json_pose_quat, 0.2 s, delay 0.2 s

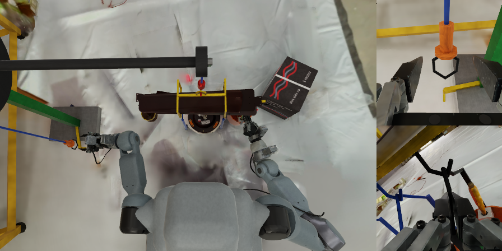R 434 -205 330, 95 31 -10, 22 -84 -49, 6. L 282 627 326, 0 95 -33, 100 0 0, 58. Camera 127 -7 1591, 19 7 -98, 1 -100 -6
{"right": {"position": [0.434, -0.205, 0.330], "rotation": [0.272, -0.738, 0.076, -0.613], "gripper": 0.006}, "left": {"position": [0.282, 0.627, 0.326], "rotation": [0.409, -0.576, -0.576, -0.412], "gripper": 0.058}}

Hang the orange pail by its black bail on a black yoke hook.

{"right": {"position": [0.433, -0.205, 0.324], "rotation": [0.269, -0.743, 0.077, -0.608], "gripper": 0.000}, "left": {"rotation": [0.409, -0.577, -0.575, -0.412], "gripper": 0.059}}
